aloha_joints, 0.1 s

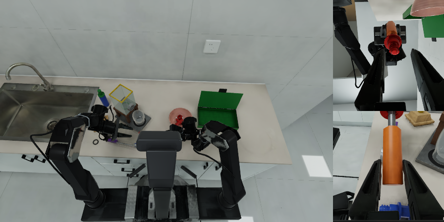R joints 36 118 -36 -64 50 -25, 267 16 131, 1 98 -19, 100 -1 1, 22. L joints -5 97 -57 30 -59 -100, 271 168 179, 2 -87 -50, 100 1 3, 32. Camera -95 -14 981, 52 -1 -85, 0 -100 1
[-0.095, 1.690, -0.992, 0.523, -1.036, -1.744, 0.30, 0.623, 2.062, -0.632, -1.121, 0.868, -0.433, 0.21]

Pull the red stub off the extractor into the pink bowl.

[-0.115, 1.683, -0.987, 0.493, -1.067, -1.777, 0.31, 0.623, 2.062, -0.632, -1.120, 0.868, -0.433, 0.00]
